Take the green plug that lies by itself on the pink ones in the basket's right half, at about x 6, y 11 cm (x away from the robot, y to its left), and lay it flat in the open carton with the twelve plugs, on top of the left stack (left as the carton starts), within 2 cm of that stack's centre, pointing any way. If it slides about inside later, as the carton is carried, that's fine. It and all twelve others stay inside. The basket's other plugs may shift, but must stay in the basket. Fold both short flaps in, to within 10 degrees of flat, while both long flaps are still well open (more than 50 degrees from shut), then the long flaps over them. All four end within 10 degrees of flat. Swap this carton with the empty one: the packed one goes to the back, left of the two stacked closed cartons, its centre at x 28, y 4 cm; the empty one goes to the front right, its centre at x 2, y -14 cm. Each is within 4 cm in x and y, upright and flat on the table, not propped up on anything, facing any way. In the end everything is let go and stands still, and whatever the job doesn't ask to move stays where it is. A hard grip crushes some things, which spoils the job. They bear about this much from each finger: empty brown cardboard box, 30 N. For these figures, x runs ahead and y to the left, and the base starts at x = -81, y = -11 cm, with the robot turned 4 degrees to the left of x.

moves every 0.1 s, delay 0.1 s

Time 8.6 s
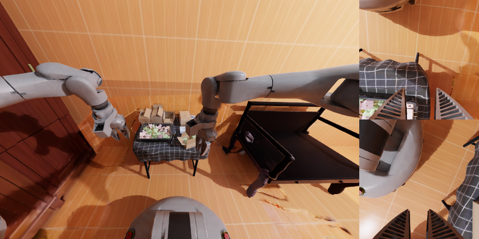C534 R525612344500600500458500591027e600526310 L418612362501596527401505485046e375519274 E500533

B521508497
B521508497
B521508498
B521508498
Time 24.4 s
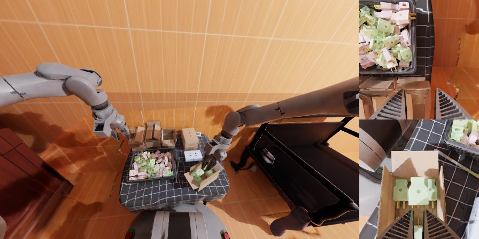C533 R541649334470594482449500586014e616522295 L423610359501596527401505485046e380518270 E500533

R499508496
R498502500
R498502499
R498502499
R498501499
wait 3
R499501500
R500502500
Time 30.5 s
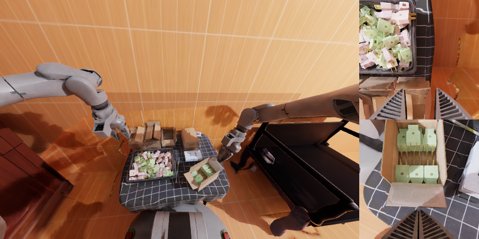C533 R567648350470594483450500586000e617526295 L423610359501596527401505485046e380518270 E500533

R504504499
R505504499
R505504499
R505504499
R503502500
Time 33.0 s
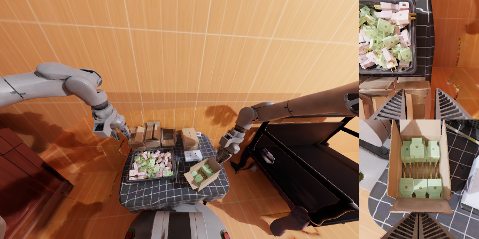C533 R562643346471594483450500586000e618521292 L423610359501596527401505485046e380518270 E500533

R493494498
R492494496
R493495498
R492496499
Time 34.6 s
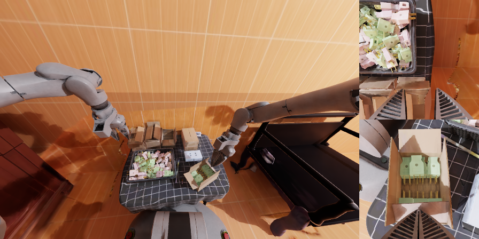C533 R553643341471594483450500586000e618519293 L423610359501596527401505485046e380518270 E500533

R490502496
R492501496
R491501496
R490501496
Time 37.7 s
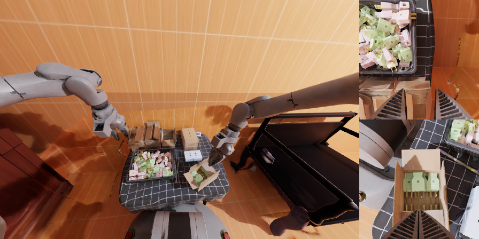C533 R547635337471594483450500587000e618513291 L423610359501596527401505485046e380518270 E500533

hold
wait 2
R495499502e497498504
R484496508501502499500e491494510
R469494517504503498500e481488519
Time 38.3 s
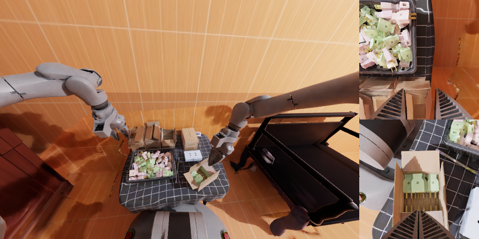C533 R546634338471594483451500587000e617512292 L423610359501596527401505485046e380518270 E500533

R455494520505503497500e471483526
R445495517506503496500e461480531
R441499509506503494500e452480533
R443505497505503491500e444481532
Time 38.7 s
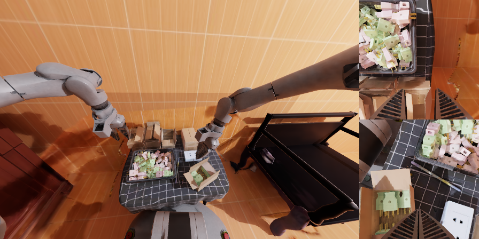C533 R527630345473596492456495590000e605506301 L423610359501596527401505485046e380518270 E500533

R449512485505501489500e436483529
R460518472505499486500e431486524
R473521462506498484500e429490518
R488522455506496482500e430494512
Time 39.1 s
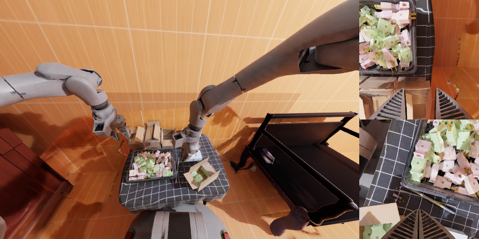C533 R507633339487599500459495591000e581499311 L423610359501596527401505485046e380518270 E500533

R502520453505494482500e434498506
R511516457505493483500e441501501
R515512464505493485500e450504498
R515508473504493488500e462505497
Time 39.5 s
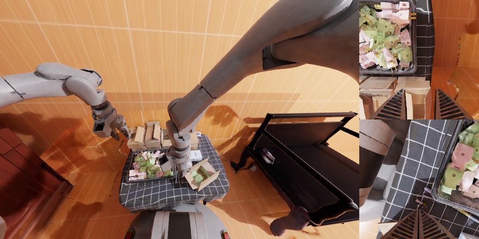C533 R507640323509599507453498588000e557498314 L423610359501596527401505485046e380518270 E500533

R510505483502495492500e476504498
R504503492501498496500e489503499
R500502497
R498501499
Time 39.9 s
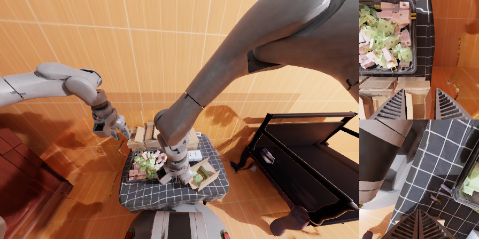C533 R511641317519598511449500586000e548499313 L423610359501596527401505485046e380518270 E500533

R498501499
R498501499
R499501499
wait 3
R500504500
R501508501
R502507501
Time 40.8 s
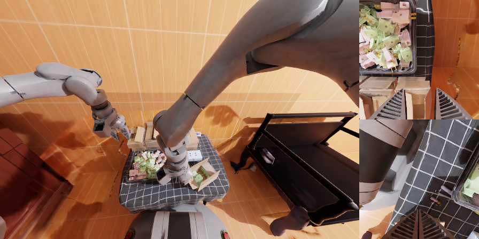C533 R510642316518598511449500586000e548500314 L423610359501596527401505485046e380518270 E500533

R504508502e506511505
R503510503e507513506
R502508502
R502507503
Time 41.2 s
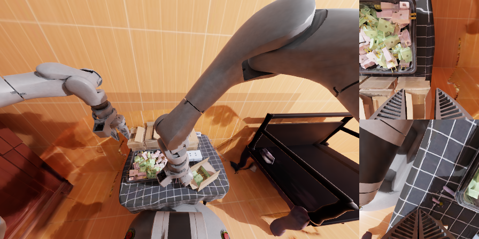C533 R511645316518598510449501586000e549504315 L423610359501596527401505485046e380518270 E500533

R503509504
R503507504
R503508503e507511505
R503509503e507513505
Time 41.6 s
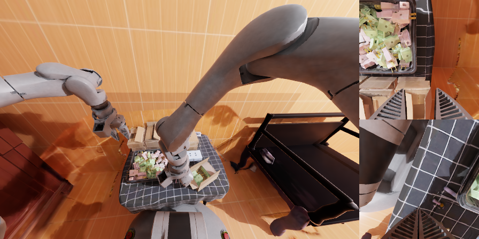C533 R512648317519598511449500586000e549506316 L423610359501596527401505485046e380518270 E500533

R503508502
R503503504
R507499507
R509496506
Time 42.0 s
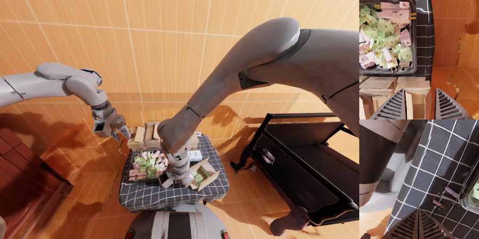C533 R513650318518598511449500586000e551509317 L423610359501596527401505485046e380518270 E500533

R507493506
R505495505
R506494506
R506493506
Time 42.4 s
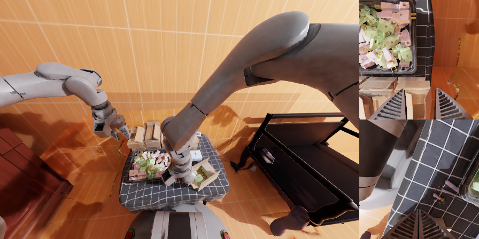C533 R515648319519598510449501586000e553507317 L423610359501596527401505485046e380518270 E500533

R505494505
R505495505
R506494505
R505494505
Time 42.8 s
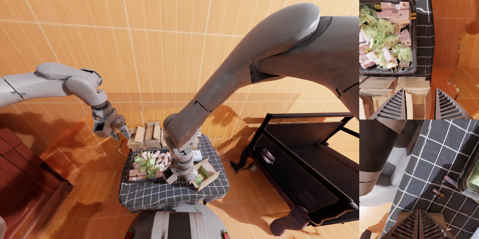C533 R517646320519598510449501586000e555504316 L423610359501596527401505485046e380518270 E500533

R505494505
R507493506
R506495505
R505495505
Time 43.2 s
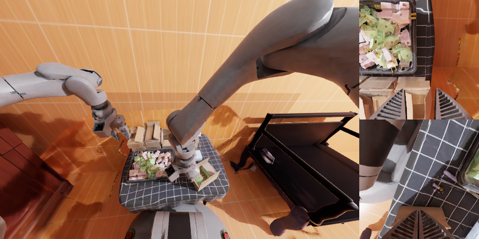C533 R519643321519598511449500586000e558501315 L423610359501596527401505485046e380518270 E500533

R506494506
R506495506
R507496506
R508497506
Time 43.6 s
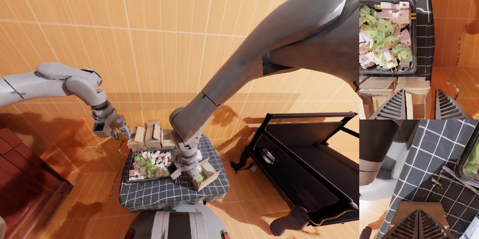C533 R521641322519598511449500586000e560500315 L423610359501596527401505485046e380518270 E500533

R506498505
R506498505
R508498506
R507499505
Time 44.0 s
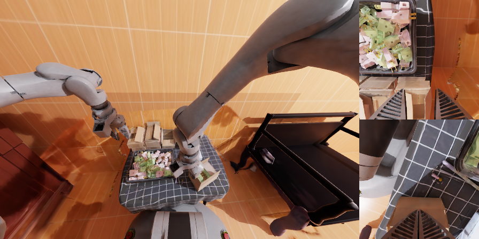C533 R523641324519598511449500586000e562499314 L423610359501596527401505485046e380518270 E500533

R507500505
R508500506
R507500505
R507501505
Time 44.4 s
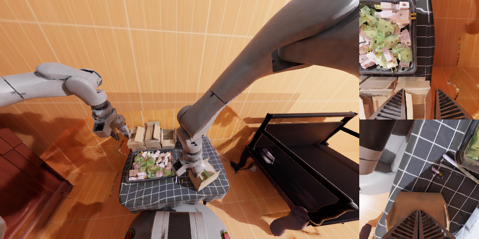C533 R526641325519598511449500586000e564498314 L423610359501596527401505485046e380518270 E500533

R508502506
R506501505
R506502504
R508503505
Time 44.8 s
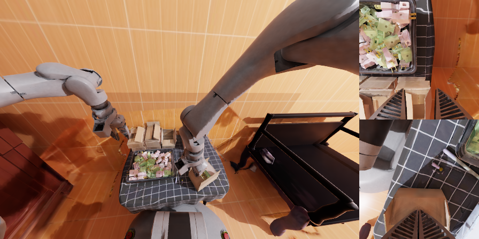C533 R528642327519598511449500586000e566498314 L423610359501596527401505485046e380518270 E500533

R506503504
R506503504
R508504504
R506503503
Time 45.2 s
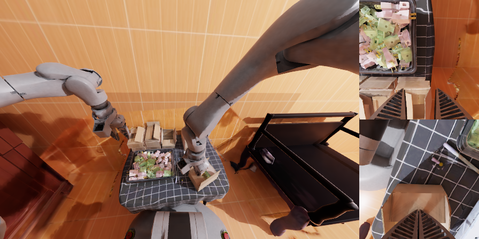C533 R531643329519598511449500586000e567498314 L423610359501596527401505485046e380518270 E500533

R506503503
R508504504
R506503503
R505504502
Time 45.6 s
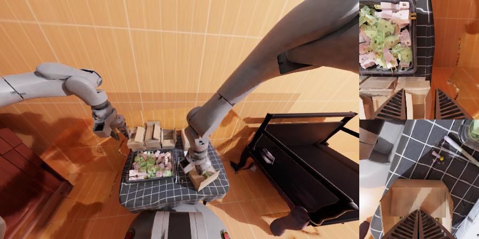C533 R533644330519598511449500586000e569498314 L423610359501596527401505485046e380518270 E500533

R507506503
R506505503
R503506502
R503508502
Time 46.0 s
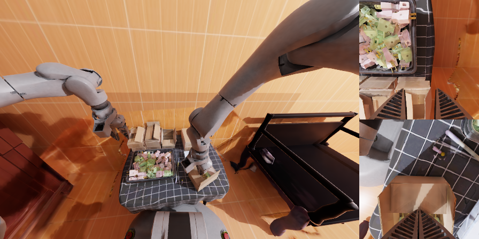C533 R535645331519598511449500586000e570499314 L423610359501596527401505485046e380518270 E500533

R502508501
R501506501
R501504500
R501504500
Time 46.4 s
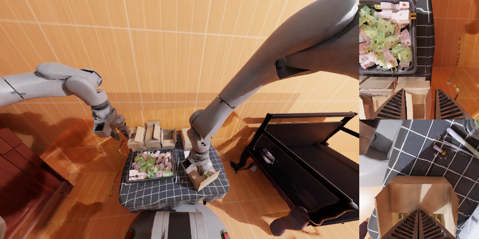C533 R535647331519598511449500586000e570501315 L423610359501596527401505485046e380518270 E500533

R501504500
R501504501
R501504501
R501504501
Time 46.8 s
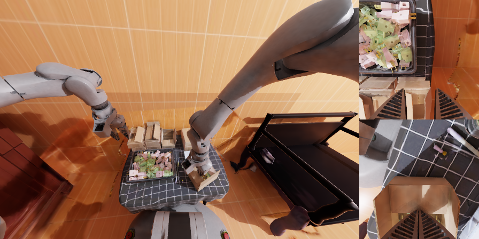C533 R535648331519598511449500586000e570501315 L423610359501596527401505485046e380518270 E500533

R501505501
R500500500
hold
hold
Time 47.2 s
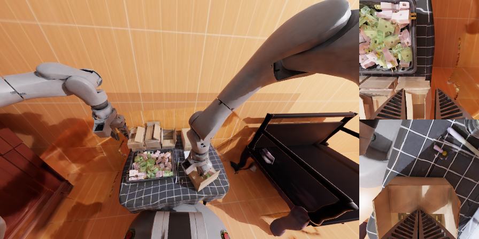C533 R535649331519598511449500586000e570501315 L423610359501596527401505485046e380518270 E500533

R501499500
R501498501
R500498501
R502485502501500499500
R504472503502500497500
R512471509505501492500
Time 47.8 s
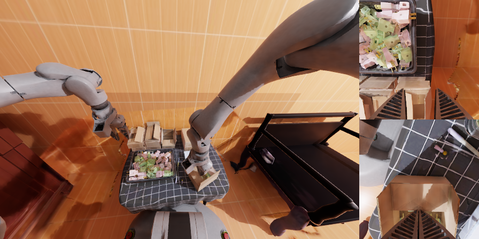C533 R536643331520597511449501586000e568499314 L423610359501596527401505485046e380518270 E500533

R519477514507500488500
R519482513508500487500
R516485512507500489500
R509489509504499494518
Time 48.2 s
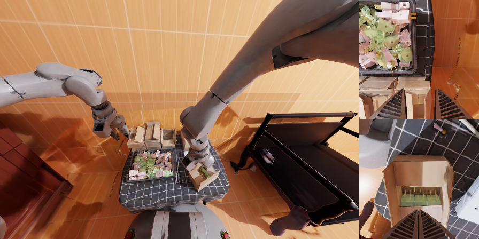C533 R543636335535591520450501586000e561495313 L423610359501596527401505485046e380518270 E500533

R503493504502499498518
R501493502501500499538
R501493501500500500526
R501493501500500500532
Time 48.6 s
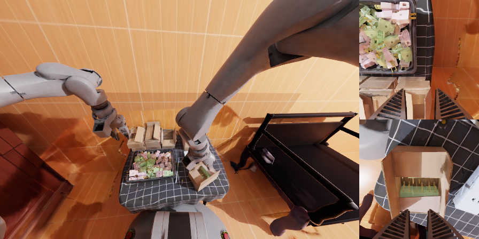C533 R544634336537590522449500586038e559493312 L423610359501596527401505485046e380518270 E500533

R499494502500500500521
R498496502500500500511
R498498502
R498499502
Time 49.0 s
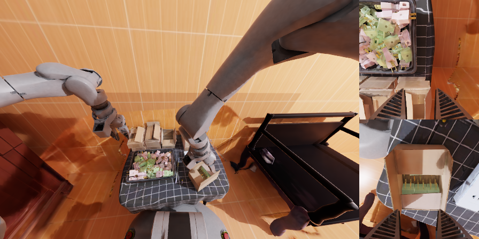C533 R544632336538590521450501586058e559492311 L423610359501596527401505485046e380518270 E500533

R499499502
R499499502
R499499502
hold
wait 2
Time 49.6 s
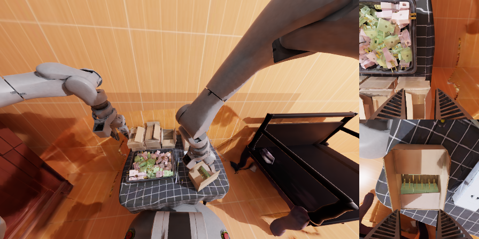C533 R543632336537590522449500586058e559492311 L423610359501596527401505485046e380518270 E500533

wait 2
R500502500500500500520
R499503500500500501520
R499504501500500501534
R499506500499500500525
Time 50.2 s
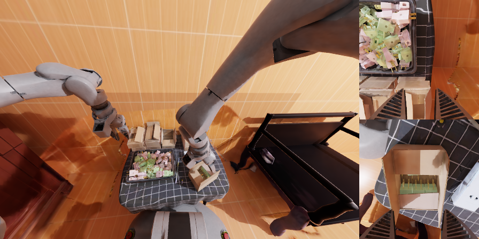C533 R543632336537590522449500586082e559492311 L423610359501596527401505485046e380518270 E500533

R500506500499500500532
R501506499499500500521
R501509499499500500511
R501512499
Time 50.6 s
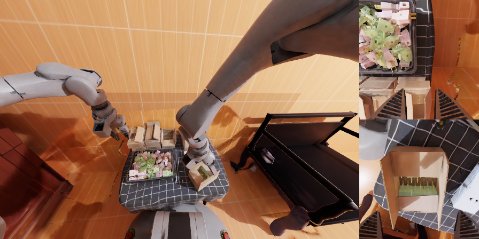C533 R543634337536591521449500586118e559493312 L423610359501596527401505485046e380518270 E500533

R501513499500500500494
R501513499500500500494
R503511499500500499476
R504510499500501499480
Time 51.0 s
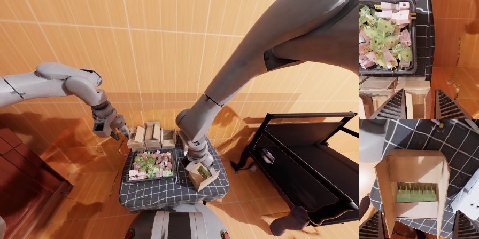C533 R542638337535591522448500585106e558496313 L423610359501596527401505485046e380518270 E500533

R504510499500501499470
R505510498500501499481
R505510498500501499470
R504510498499501499481
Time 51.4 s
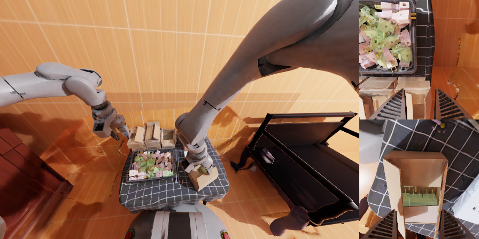C533 R542641337535591522448499585063e558499314 L423610359501596527401505485046e380518270 E500533

R504507498499500499491
R503507499500500499488
R502508499500500500487
R503506499500501499494
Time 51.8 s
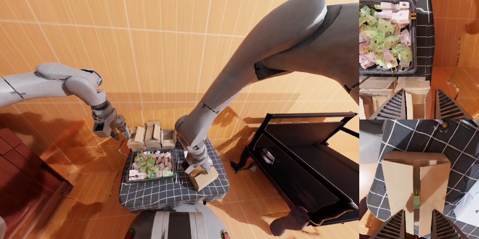C533 R542643337536591522448500585037e557501315 L422610359501596527401505485046e380518270 E500533

R504506499
R504507499
R504507498
R504505498
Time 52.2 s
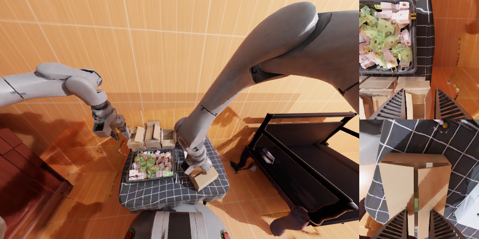C533 R542645337536591522448500586034e557503316 L422610359501596527401505485046e380518270 E500533

R504504499
R504503499
R504502499
R504502499
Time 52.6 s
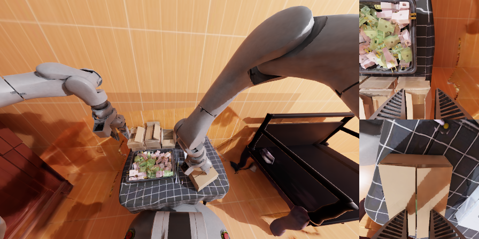C533 R541646337536591522448500586034e556504316 L422610359501596527401505485046e380518270 E500533

R505502499
R505498499
R503493499
R502493500500500500518
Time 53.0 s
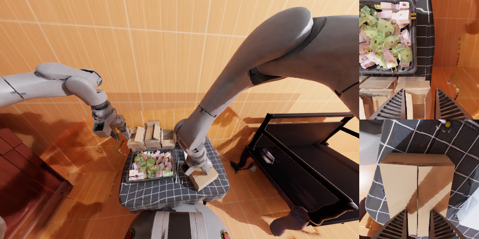C533 R542646336536591522449500586034e556504316 L422610359501596527401505485046e380518270 E500533

R500494501500500500518
R498496500500500501534
R497497501500500501526
R497497501500500501538
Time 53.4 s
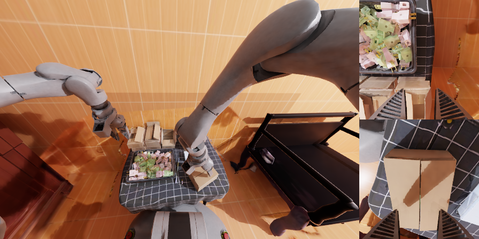C533 R544644336537590521449501586074e557502315 L422610359501596527401505485046e380518270 E500533

R496497500500500501527
R496497500500499501533
R497497500499499500522
R497498500499500500511
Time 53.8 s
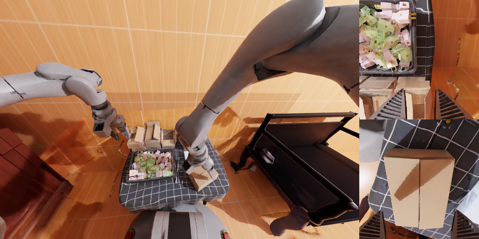C533 R544643336537590521449501586117e557501315 L422610359501596527401505485046e380518270 E500533

R497499502
R497500501
R497500501
R497500501
R498500501
R498500501
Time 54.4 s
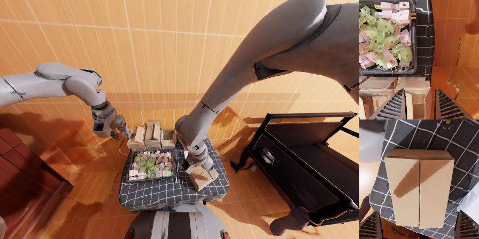C533 R543643336537591521449501586118e557501315 L422610359501596527401505485046e380518270 E500533

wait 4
R500505500
R500511500
R501515499
R504516499
